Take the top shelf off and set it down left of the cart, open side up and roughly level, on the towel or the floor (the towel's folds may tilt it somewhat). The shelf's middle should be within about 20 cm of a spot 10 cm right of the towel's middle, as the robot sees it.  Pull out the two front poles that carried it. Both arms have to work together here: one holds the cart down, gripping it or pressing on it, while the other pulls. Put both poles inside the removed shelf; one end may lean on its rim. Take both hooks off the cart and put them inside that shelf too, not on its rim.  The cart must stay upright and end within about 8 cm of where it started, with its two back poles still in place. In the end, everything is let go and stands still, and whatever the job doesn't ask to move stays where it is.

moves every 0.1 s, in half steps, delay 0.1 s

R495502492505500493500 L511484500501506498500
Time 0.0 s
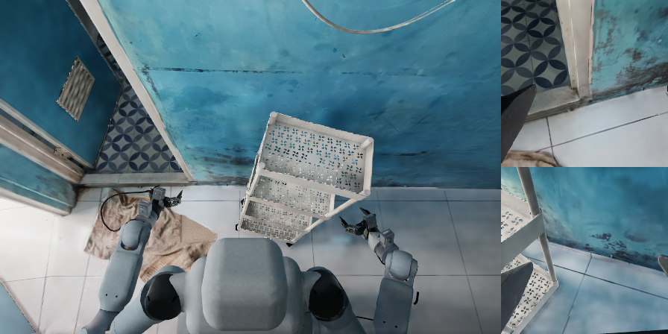C569 R609801317469557576593502537102e596751177 L417803346523559577596499473101e383757198

R489506483509500486500 L520468499503510497500
R483510476509500486500 L529450498505516498500e460448508
R483508478509500488500 L536440496506520496500e451434511
R484508481509500488500 L536440496505520498500
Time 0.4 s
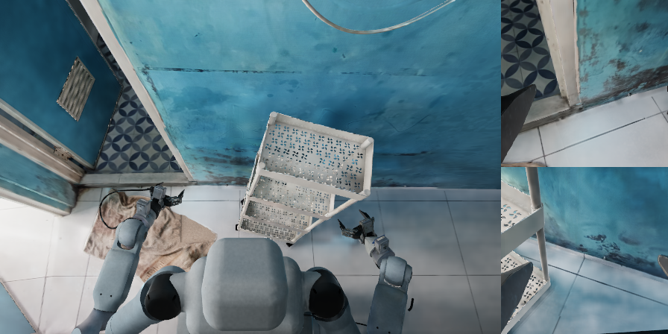C569 R607801315473555579593492537102e591751173 L421797346530557577594497466101e380753199

R484508481509500486500 L536440496506520496500
R484508479509500486500 L537436497507522494500e471454515
R484508479509500486500 L535436498508520497500e468448518
R489506485505500491500 L520462497504512500500
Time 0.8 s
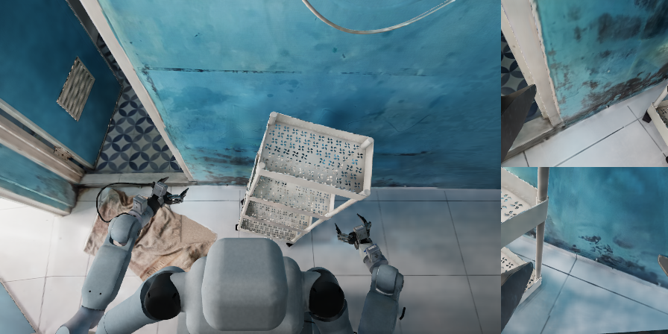C569 R604803310479551583591479536102e581750168 L430782345545551573587495450101e373744202

R487506484505500491500 L525460497503514497500
R487504482509498488500 L534446496504518495500e480470518
R484508479509500488500e474474479 L534436500508520497500e476466523
R490506486505500491500e491470484 L522460498505514498500
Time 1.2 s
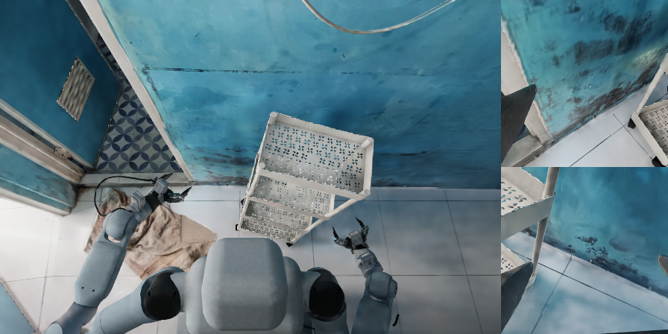C569 R602804307483548586589469535102e574749164 L436772344555548569580494440101e369738205

R485510484504498491500 L522460500503514497500
R487508482507500488500 L531448497504518495500
R484508479509500488500e479470481 L536434501508520497500
R489506485507500492500e503462486 L523456502505512498500e483472521
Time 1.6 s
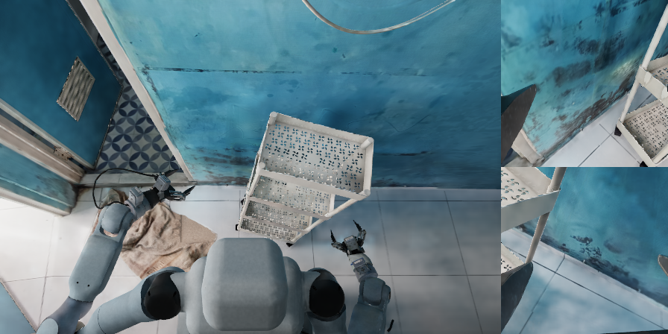C569 R600805304487545589585460533102e569745161 L443762343565544562571494430101e366735210

R485510484505500491500 L521456502505512498500e483470523
R486510482507500488500 L529450496506518496500
R484508481509500488500e492470488 L535438498507520494500
R490504488505500491500e519460490 L521456502505512498500
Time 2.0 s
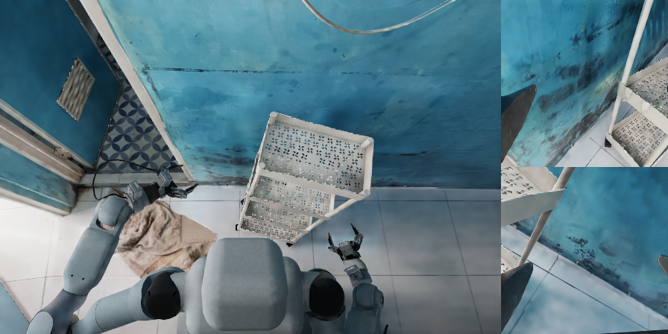C569 R598806301490541591582452531102e566741159 L448753342572540557564495423101e363731214

R485512484503498493500 L521456502505512498500
R483510483509498488500 L530444499506518496500
R486510482509502488500e494478493 L534434500508520497500
R492508488505502493500e525466497 L521456502505512498500
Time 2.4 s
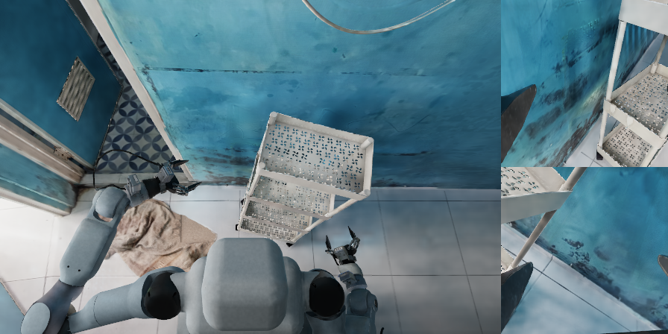C569 R596806298493535593577442527102e565736157 L455741341581535548552496415101e361727222

R482510485505498493500 L520454499505512498500
R482508485509498488500 L527442495506518496500
R485510484509502486500e499488497 L530430499508520495500
R491506490505502491500e530474499 L516454502506512496500
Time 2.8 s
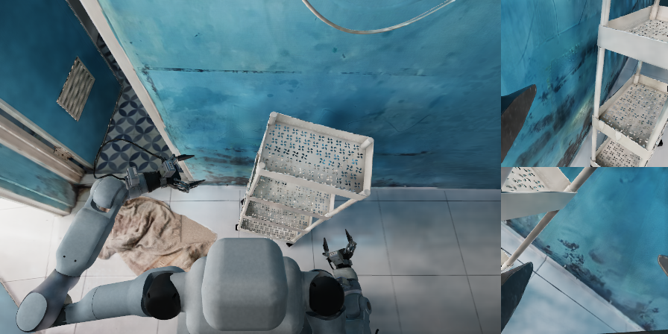C569 R593807296495532595573436525102e565734157 L460732340586532540543497410101e359723229

R482510487503498493500 L515454499503512497500
R483508487507498488500 L524442494503516497500
R483508487511500489500e502498501 L527430495507518498500
R490506492507502494500e531486503 L515452499505512498500
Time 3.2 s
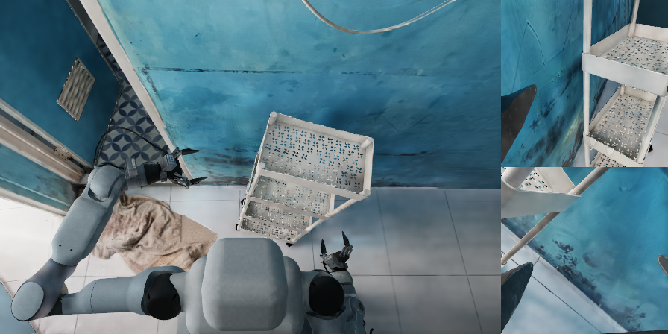C569 R590808294498525597566427520102e565732156 L466720339591528530531499405101e358717237

R483512487503498493500 L513452501501506503500
R480510486506496490500 L517442496498504506500
R481508488509498488500e516498504 L523426490502506505500
R488506493507500494500e543488506 L515450495503504503500
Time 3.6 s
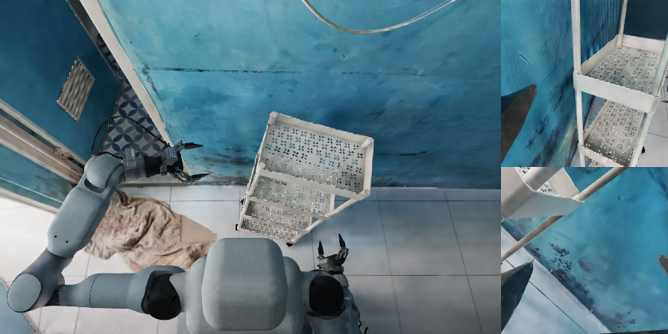C569 R587809292498520598560422517102e567731156 L470709338592529525526499403101e357711244

R478510490504496495500 L512450496502504505500
R475510486504494491500 L514440492500506506500
R476508489506494490500e533496508 L517424489502506507500
R486506492505496493500e555490513 L508448495
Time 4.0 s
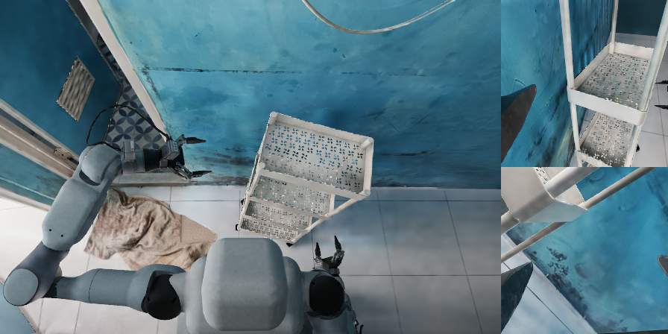C569 R583809291497515599554417515102e571731157 L473698336592533521522500402101e358704249

R476512491502492494500 L511448494501504503500
R469510490503490493500 L515440489498506506500
R469508492505488491500e528504511 L520426488500506506500
R481506495504492495500e536498512 L511446494
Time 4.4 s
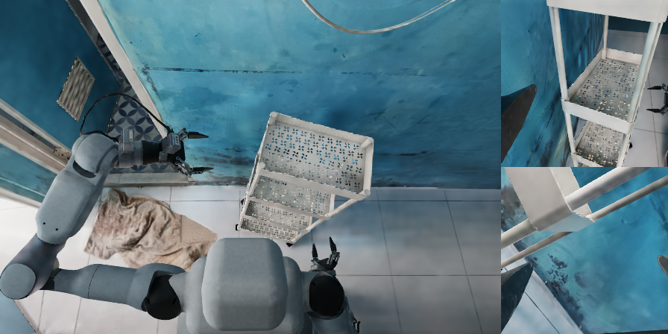C569 R578810289492512599548414515102e577730159 L476686334592537517518499402101e360696254

R476508495502492494500 L519454490502504505500
R469506497505490493500 L532450484499508508500e520430514
R467506496505490491500 L540438479499510508500e528414511
R482504497504494495500 L520462493
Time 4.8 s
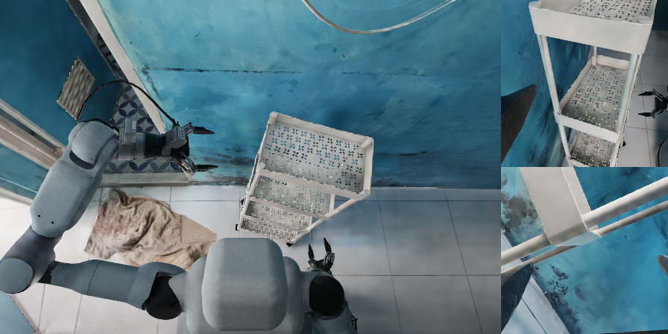C569 R572811288485510598543411515102e581731161 L482676330591540512513500401101e363686258

R474504501505492493495e520508510 L527470491502504507493
R457506501506486490495e521514512 L546470481500510511493
R468506500505490493500 L534476483502508507495e531434497
R476504501504492495500 L535484488500508506483e536430490
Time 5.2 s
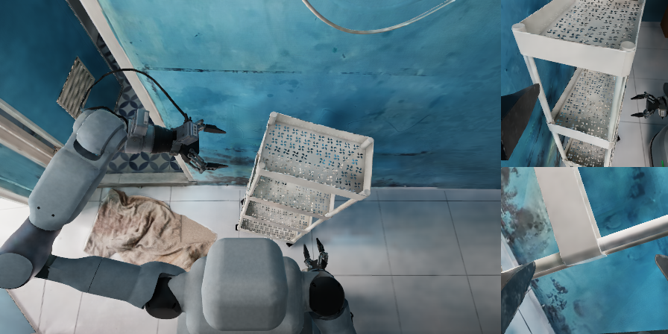C569 R566812288479507598537408515099e583733162 L488670328589545508509500400097e368675261

R471504502505490491500 L549490484498510512484
R467504502505490491500 L562488477501514515488
R467504502505490491500 L564492479501512513483
R464504504505490491500 L565500480500512511486e562426500
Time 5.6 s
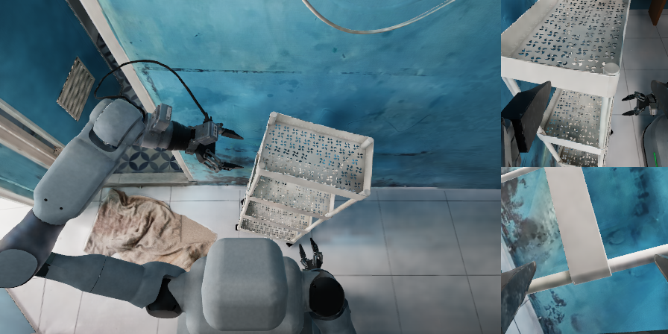C569 R561813288473505596531406514098e583736163 L498668323586552500501500400081e376662262

R466504504505490493500 L564506479498512510490e567424493
R466502504505488493500 L560512484499508513485
R467502502505488491500 L562512483499510513487
R467502502507490492500 L564512477500512511490
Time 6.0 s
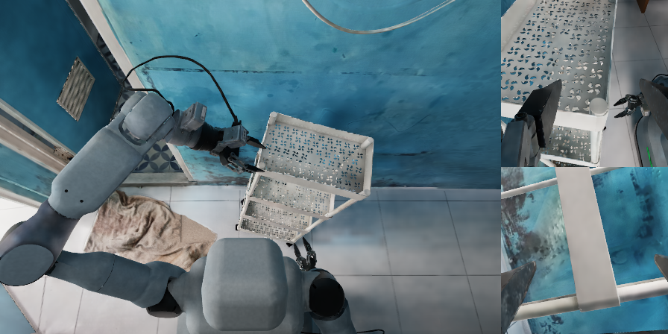C569 R553813289465503594523404512098e585739164 L513669318580559492491499400061e390647263

R464504504507490492495 L566510478500512511484e575446499
R466504504505490491495 L561510481501510509487e579446490
R473502503505492493500 L549512489501506509491
R478502502504494495500 L535508492500506506500
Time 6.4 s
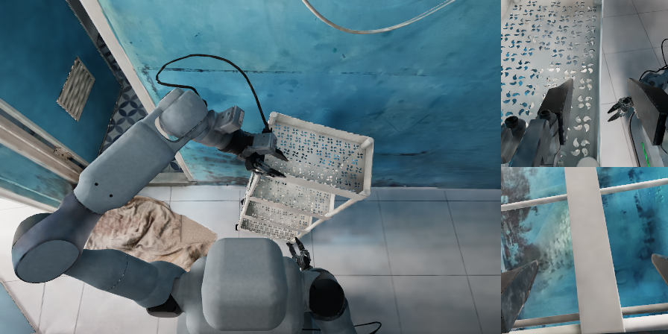C569 R546814290459502591517402510094e585741166 L525671314576564486483498401045e403638264

R480502503504492495500 L531504491500506506490
R480502501502492494500 L527502491500504504490e544476491
R482502502502494494500 L522502493499504504493e542478486
R484502502 L515504499
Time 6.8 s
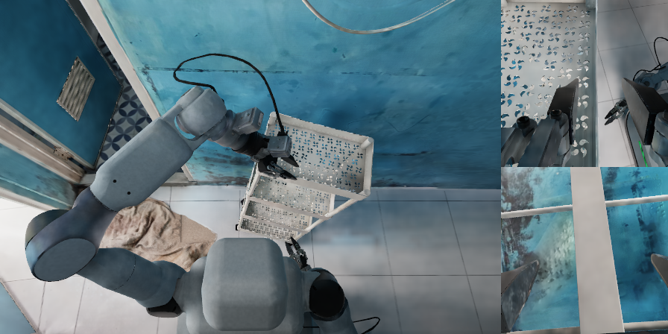C569 R542814290454501589512401508094e586743167 L532672311572567482479496402035e412634265

R489500502503496497500 L513502501501502503500
R489500500 L511502498
R491500501 L512502496
R489502500501498498500 L512502496499502502500e521492495
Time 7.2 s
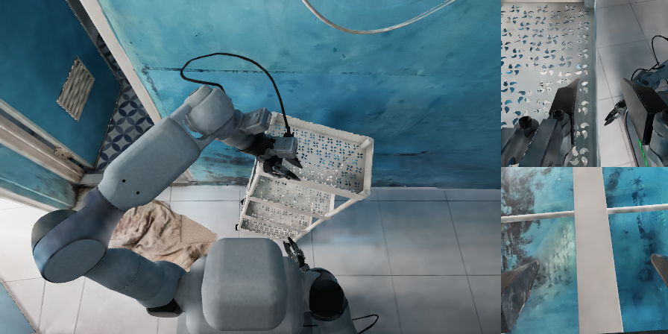C569 R539814290452501588510401507094e587744167 L535673311570568481478496403034e416632264

R489502500501496496500e510502506 L512502496e524490494
R493500502e510502506 L508502501
R496500500
hold
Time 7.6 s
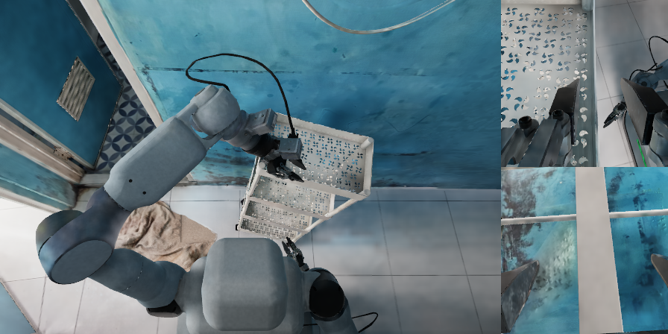C569 R538815290451501587509401506094e588744168 L537673310570569480477495403034e419631264

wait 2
R492500516500500500494 L510510497
R485500528500500500494 L517522496
R473494548502500501484 L528542489499502502492
R466496560502500501487 L537554488499502502492
